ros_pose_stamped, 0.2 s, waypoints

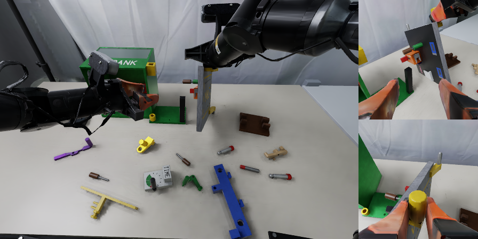R 423 -105 283, 79 5 -61, 5 -100 -1, 20. L 330 71 239, 63 -72 -29, -75 -66 0, 50. Camera -14 -12 481, 72 0 -70, 0 -100 0
right_pose: {position: {x: 0.4231, y: -0.1046, z: 0.2831}, orientation: {x: -0.896, y: -0.021, z: -0.442, w: 0.018}}
right_gripper: {position: 0.0199}
left_pose: {position: {x: 0.3302, y: 0.0709, z: 0.2390}, orientation: {x: 0.733, y: -0.331, z: 0.542, w: 0.245}}
left_gripper: {position: 0.0501}

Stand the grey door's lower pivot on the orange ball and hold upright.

right_pose: {position: {x: 0.4193, y: -0.1097, z: 0.2744}, orientation: {x: -0.901, y: -0.020, z: -0.434, w: -0.007}}
right_gripper: {position: 0.0000}
left_pose: {position: {x: 0.3301, y: 0.0709, z: 0.2388}, orientation: {x: 0.733, y: -0.331, z: 0.541, w: 0.245}}
left_gripper: {position: 0.0502}
